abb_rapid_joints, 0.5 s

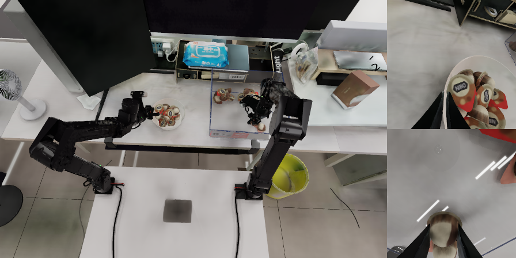R joints -8 108 70 -53 0 -51, 328 -350 17, -2 0 -100, 69 -73 -1, 31. L joints -24 83 29 19 1 -22, 346 148 57, 73 -35 -59, -19 -93 32, 5. Camera -177 -49 890, 46 0 -89, 4 -100 2
T_ROB_R: MoveAbsJ [-8.0,107.5,70.5,-52.7,-0.2,-51.2], vmax, fine, tool0;
T_ROB_R: g_MoveTo 31.2;
T_ROB_L: MoveAbsJ [-24.2,83.2,29.4,18.9,0.6,-21.5], vmax, fine, tool0;
T_ROB_L: g_MoveTo 4.6;

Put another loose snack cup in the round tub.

T_ROB_R: MoveAbsJ [-5.0,102.4,81.0,-68.8,-3.7,-46.9], vmax, fine, tool0;
T_ROB_R: g_MoveTo 11.6;
T_ROB_L: g_MoveTo 0.0;
